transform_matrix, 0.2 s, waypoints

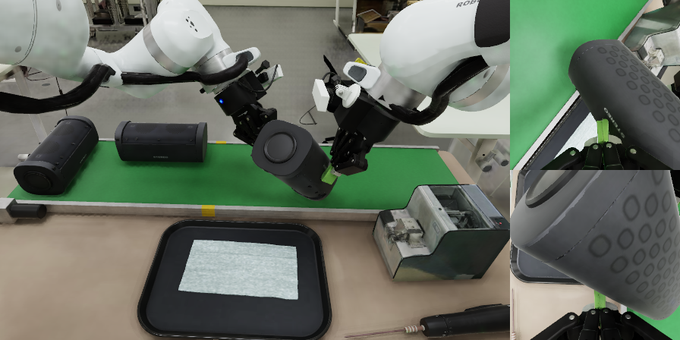R 448 -151 171, -3 42 -91, 100 -1 -4, 0. L 524 -47 174, -34 -57 -75, -49 -58 66, 0. Camera -51 -4 576, 79 -1 -62, 0 -100 1
right matrix: 0.023 0.999 -0.030 0.448 0.905 -0.008 0.424 -0.151 0.424 -0.036 -0.905 0.171; gripper: 0.000
left matrix: 0.804 -0.487 -0.341 0.524 -0.589 -0.577 -0.566 -0.047 0.079 0.656 -0.751 0.174; gripper: 0.000

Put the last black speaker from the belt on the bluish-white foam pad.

right matrix: 0.105 0.990 -0.090 0.428 0.848 -0.042 0.528 -0.119 0.519 -0.132 -0.844 0.180
left matrix: 0.776 -0.427 -0.463 0.491 -0.625 -0.616 -0.480 -0.037 -0.080 0.662 -0.745 0.179
